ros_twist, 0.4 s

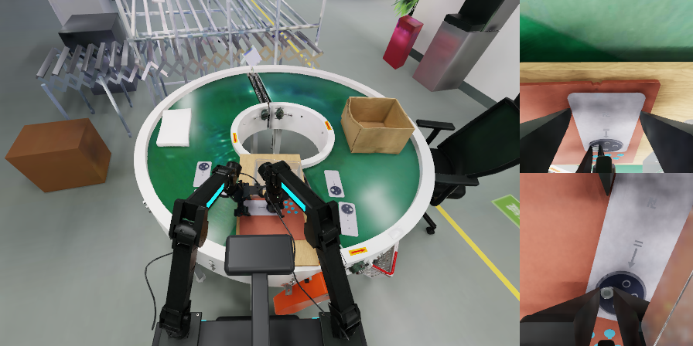R 412 -52 75, 0 0 -100, 96 26 -1, 14. L 428 48 71, 1 -47 -88, 100 1 1, 73. Camera -104 27 922, 64 -2 -76, -1 -100 2

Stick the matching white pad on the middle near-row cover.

right_twist: {linear: {x: -0.003, y: 0.000, z: 0.016}, angular: {x: 0.01, y: 0.00, z: 0.00}}
right_gripper: {position: 0.027}
left_twist: {linear: {x: 0.000, y: 0.000, z: 0.000}, angular: {x: 0.00, y: 0.00, z: 0.00}}
left_gripper: {position: 0.058}
